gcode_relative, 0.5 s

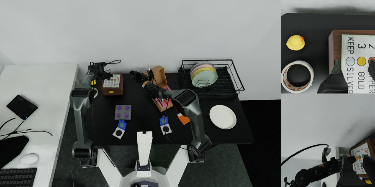R 480 41 252, 79 59 -17, 0 -27 -96, 25. L 544 248 124, 34 -9 -93, -6 -100 8, 51. Camera -167 10 1078, 51 -2 -86, -5 -100 -1

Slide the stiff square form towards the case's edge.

T1 G91 G1 X0.0 Y0.0 Z0.0 A0.0 B0.0 C0.0 S26.2
T2 G91 G1 X-0.3 Y0.2 Z-4.7 A0.0 B0.0 C0.0 S49.6
